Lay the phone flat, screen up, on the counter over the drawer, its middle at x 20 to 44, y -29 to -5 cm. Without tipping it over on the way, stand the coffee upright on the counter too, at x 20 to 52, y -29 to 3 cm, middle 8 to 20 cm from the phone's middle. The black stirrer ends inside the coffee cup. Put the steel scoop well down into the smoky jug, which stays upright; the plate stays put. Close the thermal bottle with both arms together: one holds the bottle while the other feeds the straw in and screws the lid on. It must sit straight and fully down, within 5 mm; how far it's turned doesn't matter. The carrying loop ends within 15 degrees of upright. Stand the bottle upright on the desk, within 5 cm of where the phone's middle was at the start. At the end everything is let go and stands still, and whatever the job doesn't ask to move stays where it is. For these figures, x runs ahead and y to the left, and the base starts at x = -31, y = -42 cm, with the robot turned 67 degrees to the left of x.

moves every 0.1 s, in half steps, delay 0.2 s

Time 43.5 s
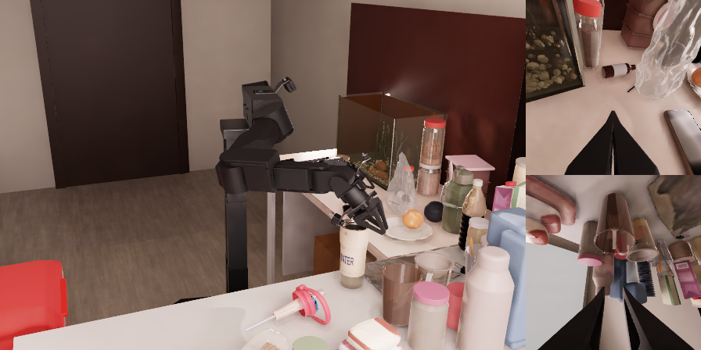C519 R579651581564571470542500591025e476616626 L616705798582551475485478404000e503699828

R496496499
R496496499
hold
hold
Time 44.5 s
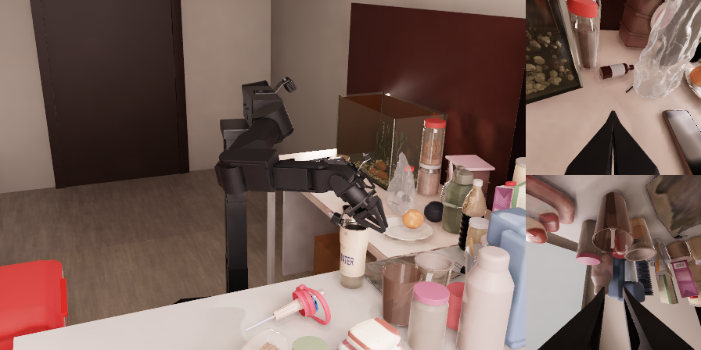C519 R579651582564571470541500591025e476616626 L617705796582551472481478404000e504698828

L539522484506528503500
L539526494506526503500
L535530497506520503500
L530534501505512505500
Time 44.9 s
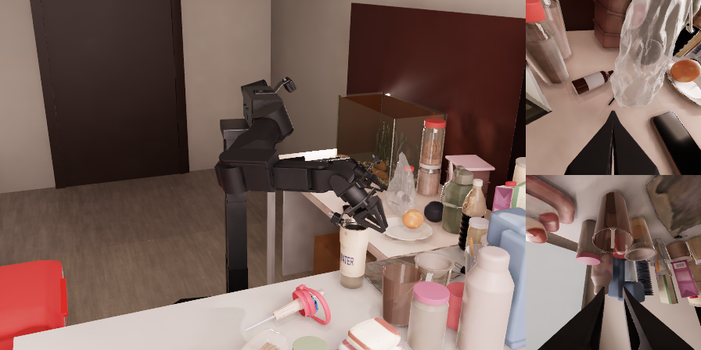C519 R579651582564570470541500591025e476616626 L625705786574549454461476411000e515695831

L524536504505504505500
L520534503
L514530498
L512528500
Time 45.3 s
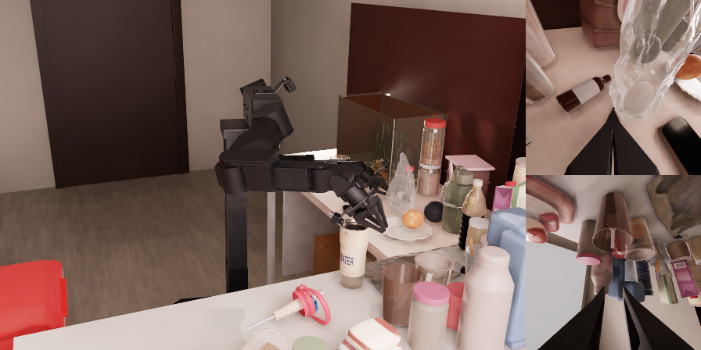C519 R579651582564570470541500591025e476616626 L631709784570550449454477414000e523691833

L507522497
L503518496
L500512500
L498510502
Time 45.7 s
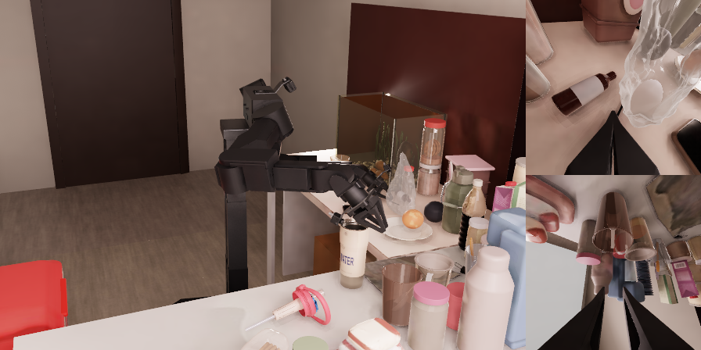C519 R579651582564570470541500591025e476616626 L633713784570551450454477414000e526691833

L493508505
L491508509
L483508518
L478508525
L475506532500496500500
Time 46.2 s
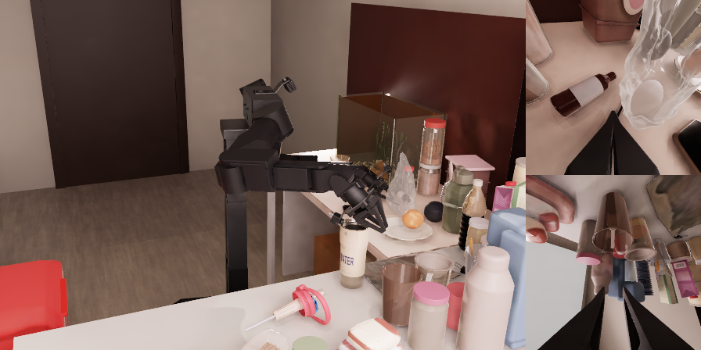C519 R579651582564570470541500591025e476616626 L633713783570550449454478414000e526691833

L467512539502494502500
L463514545502488502500
L464508549502482500500
L459506542502476500500
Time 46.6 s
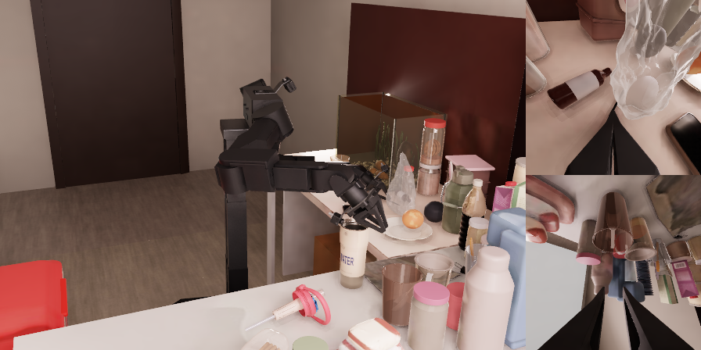C519 R579651582564570470541500591025e476616626 L630713784570550450454477414000e522692833

L456506537502470500500
L451502527498468500500
L449504516496468499500
L448504510496468501500
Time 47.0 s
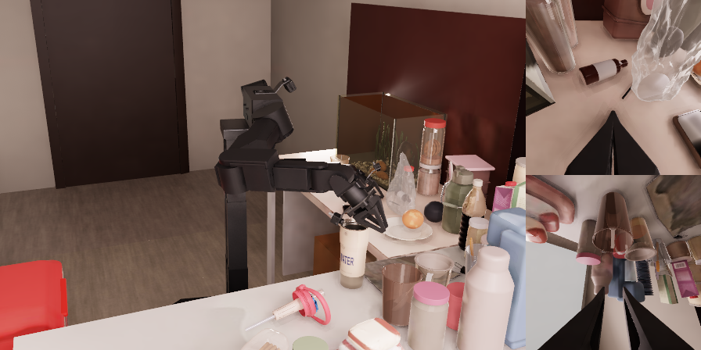C519 R579651582564570470541500591025e476616626 L624713791578551464471479407000e512696831

L449504514498468502500
L466504511498482502500
L481506507498494502500
L492504513
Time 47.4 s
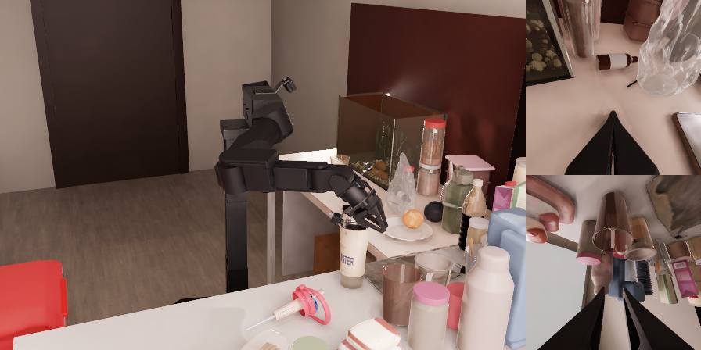C519 R579651582564570470541500591025e476616626 L617713793584551480491478403000e502699823

L490496513
L490486513
L492472513504506503507e504494529
L492464513510514504507e511490544
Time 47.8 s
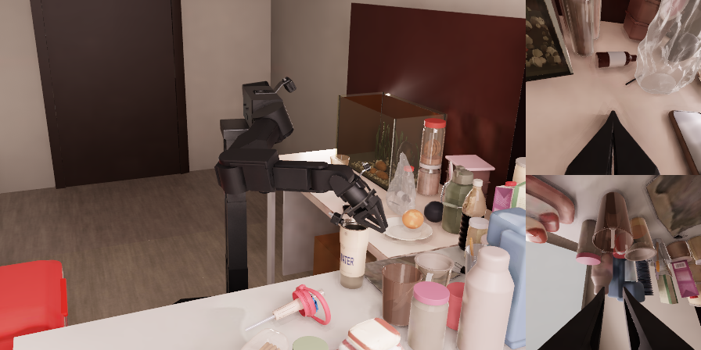C519 R579651582564570470541500591025e476616626 L616713792584551481491478403000e501700822

L495472517518522503512
L500478524520524501509
L499488522519524505511
L495494519521526507508
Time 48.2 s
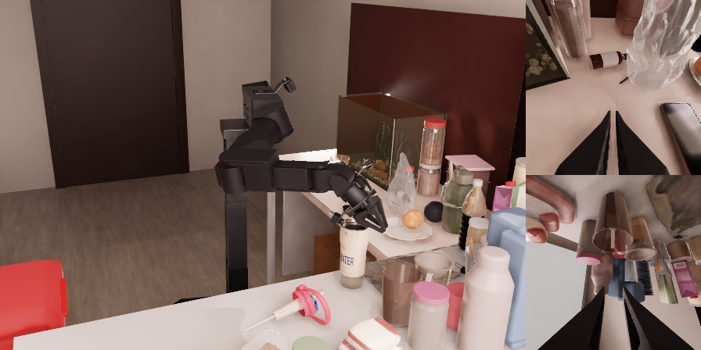C519 R579651582564570470541500591025e476616626 L614709792578557475481482403009e504698827

L499490518521526505511
L499494522521526505508
L497498520519526507511
L496502524521524509508
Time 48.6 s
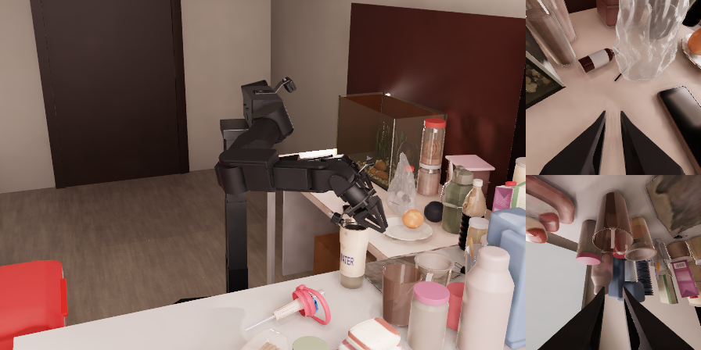C519 R579651582564570470541500591025e476616626 L614707792570564467463493408023e510695837

L500504524514512504500
L500504522506502501500
L495510517
L495510517
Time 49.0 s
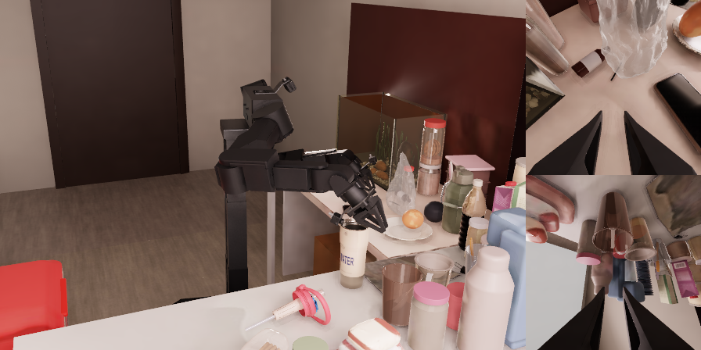C519 R579651582564570470541500591025e475616626 L614706792563569464450499413032e515691843

L495510517
L496508515
L496506514
L497504508
L497502504
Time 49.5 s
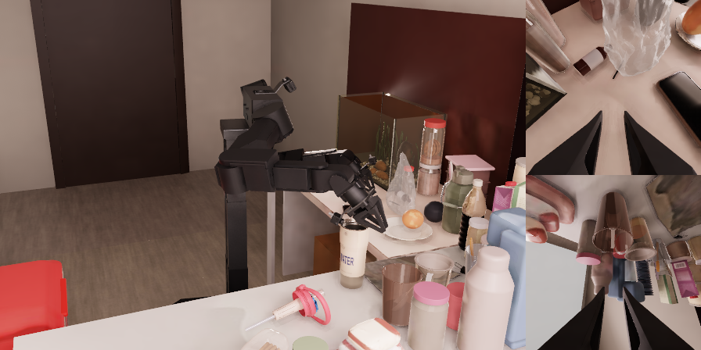C519 R579651582564570470541500591025e475616626 L614707794562569464451500413032e515691844

hold
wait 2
L509500495494500499495
L518500489488498496495
L535504483481494495492
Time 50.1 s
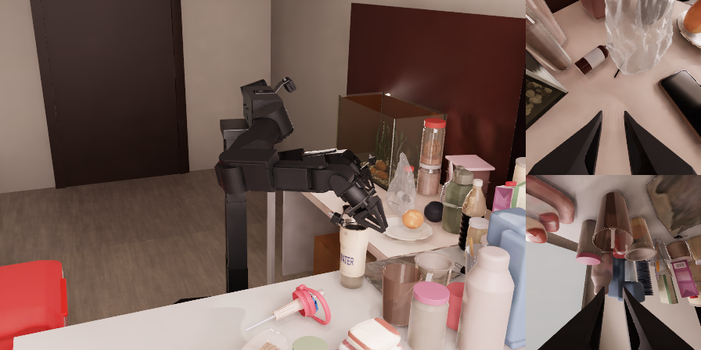C519 R579651582564570470541500591025e475616626 L614707794562569464450499413031e515691844

L547498473473494494492
L556494468471494493492
L558488465471494491492
L553496470477494492493
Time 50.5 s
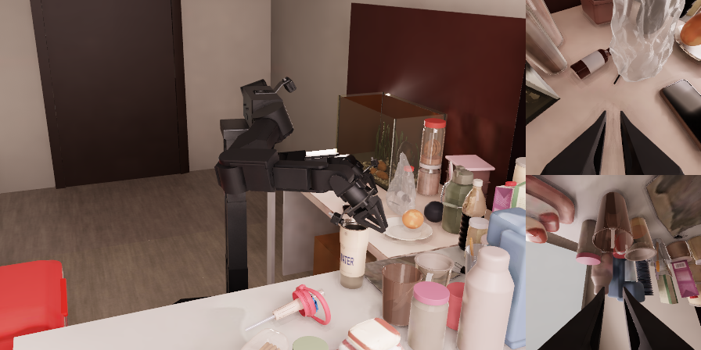C519 R579651582564570470541500591025e476616626 L619710791565562457452490413019e516691843

L545502471481494495495
L530498478488496498495
L525496480492498499495
L527494480494500497500
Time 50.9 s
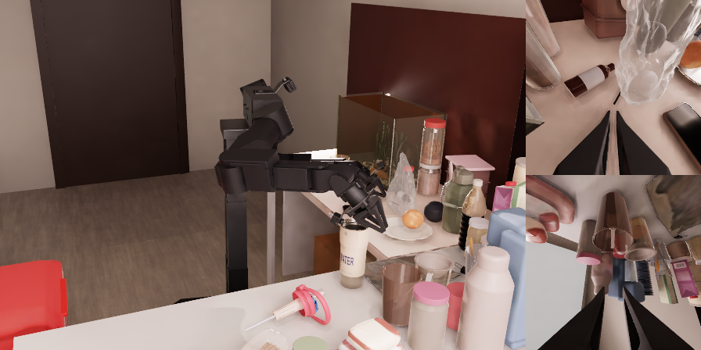C519 R579651582564570470541500591025e475616626 L627711787569553451454481414006e521691838

L528494478
L522494477
L516496476
L514498478
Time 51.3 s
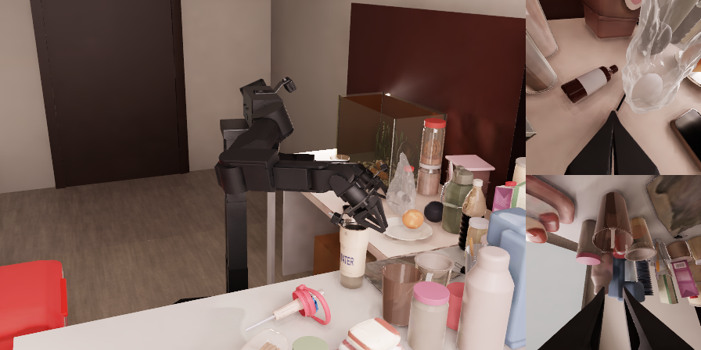C519 R579651582564570470541500591025e475616626 L630713786569552451454479414000e523690837

L514498476
L512504476
L510506477
L505504479
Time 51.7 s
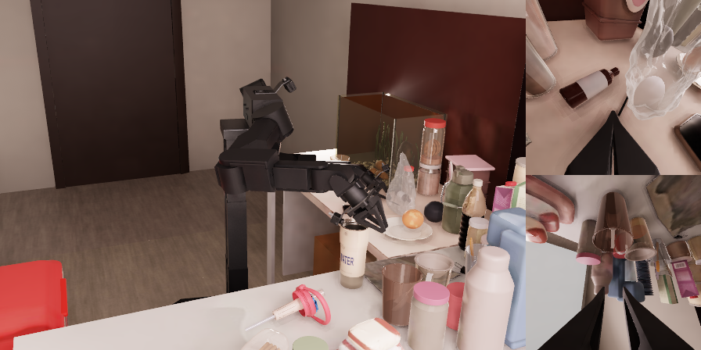C519 R579651582564570470541500591025e476616626 L632713786570551450455478414000e525690836

L501504478
L501504478
L501504480
L500504478
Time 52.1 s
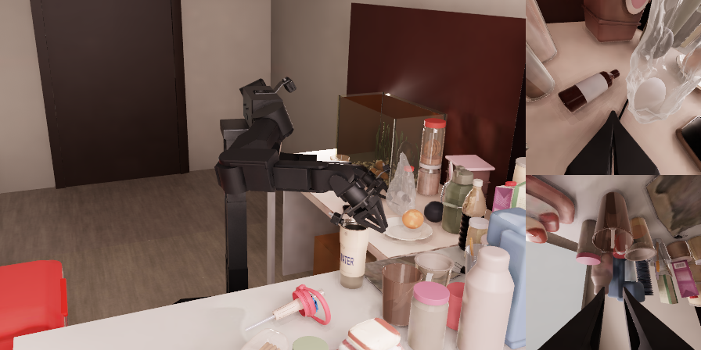C519 R579651582564570470541500591025e476616626 L633713786571550450454478414000e526690836

L500504478
L501504480
L501504478
L501494480
L500484478
L499484480
L499484480
L499484482
L501486484
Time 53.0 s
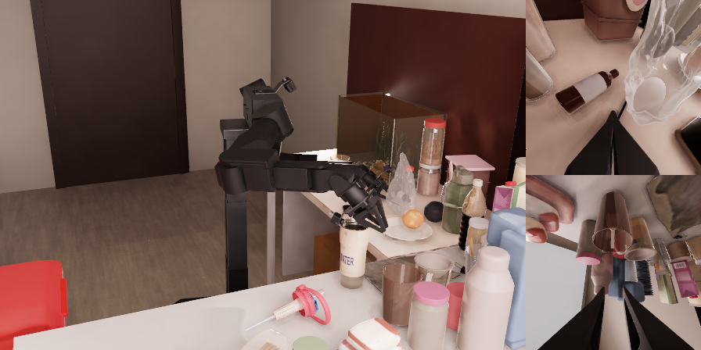C519 R579651582564570470541500591025e476616626 L633713785570552450455478414000e526690835

L501486484
L501486484
L502486488
L501488494
L500492498
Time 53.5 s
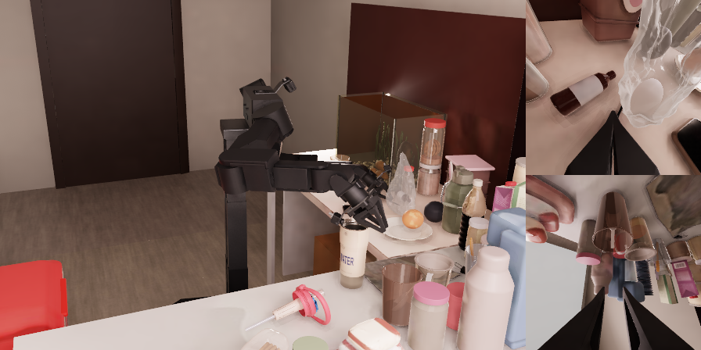C519 R579651582565570470541500591025e476616626 L633713783569551450454478414000e526690834

L500496500
hold
hold
L501500496
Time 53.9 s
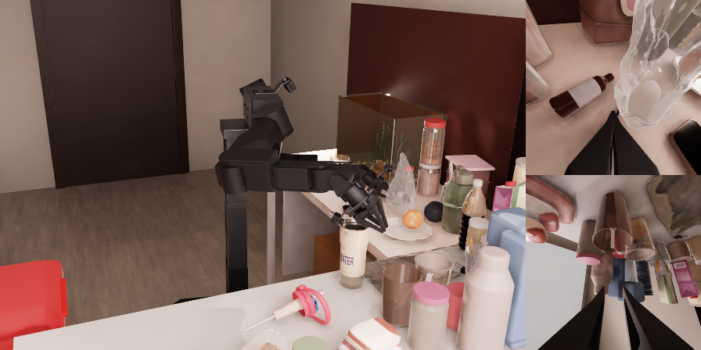C519 R579651582565570470541500591025e476616626 L633712783570551449454478414000e526690834

L499500492
L499506494
L498510498
L496514501
L496516501
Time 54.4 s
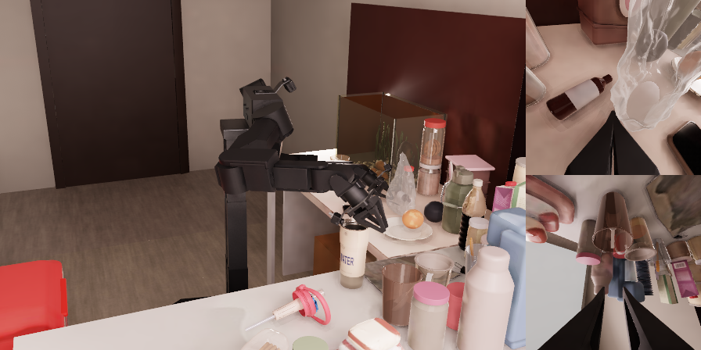C519 R579651582565570470541500591025e476616626 L633711782570550449454478414000e527690834

L496516501
L496516501
L496514501
L496514501
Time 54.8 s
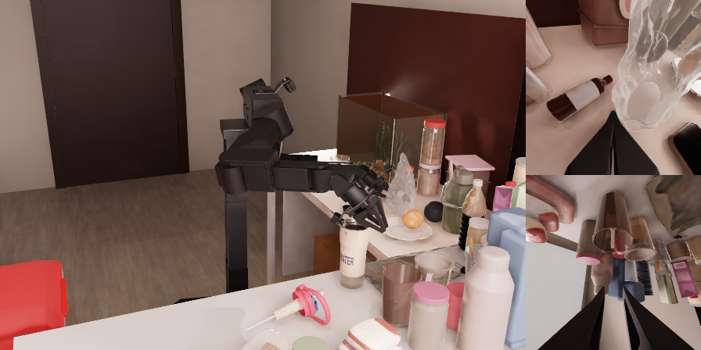C519 R579651582565570470541500591025e476616626 L634711782571549449454478414000e527690834

L496510501
L498506502
L498504502
L498504502
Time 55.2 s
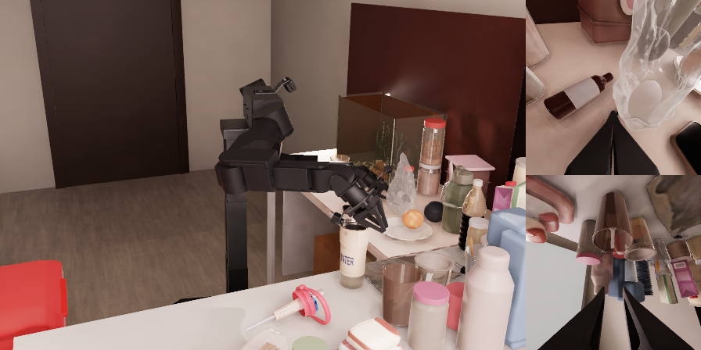C519 R579651582565570470541500591025e476616626 L633713782570550450454478414000e527690834

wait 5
L498506502
L498510502
L498510502
L498508502
L495508505
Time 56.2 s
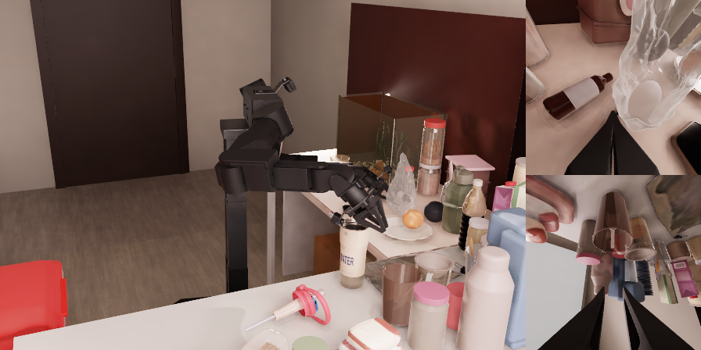C519 R579651582565570470541500591025e476616626 L633713782571549449454478414000e526690833

L491508509
L486508514
L479506515
L476506523
L477506533
L477506541502494502500
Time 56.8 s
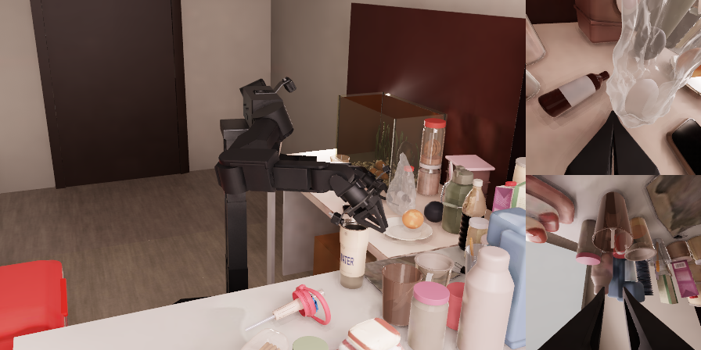C519 R579651582565570470541500591025e476616626 L631713781570549448453478415000e525691833

L475508543502490502500
L473508542502486502500
L471506544502482502500
L469506544502478502500
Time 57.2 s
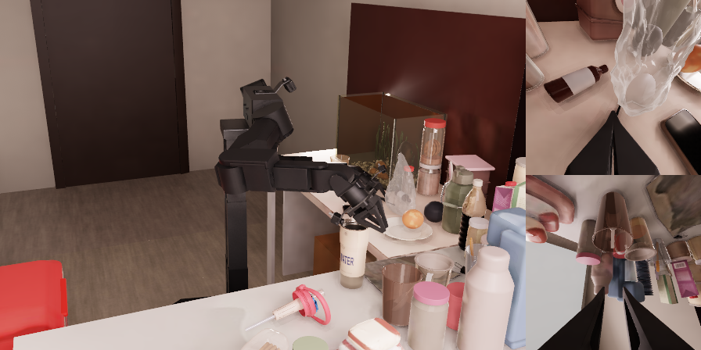C519 R579651582565570470541500591025e476616626 L627713783571549450454478414000e520693834

L465506541502474502500
L462506534500470502500
L462504524498470502500
L462506520495470503500
